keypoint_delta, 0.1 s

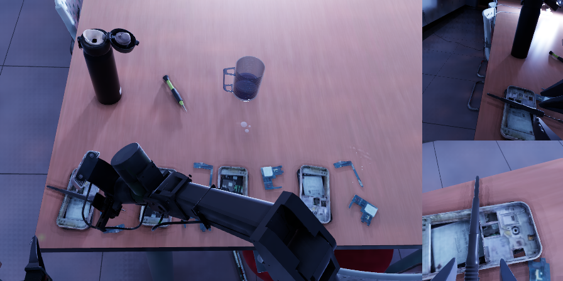R -195 812 352, -74 63 23, 30 1 95, 31. L -313 732 209, -7 13 99, 99 -8 8, 88. Camera 868, 5 86 51, 100 -6 0

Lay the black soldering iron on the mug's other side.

R497495494497498489496498498 L500500500
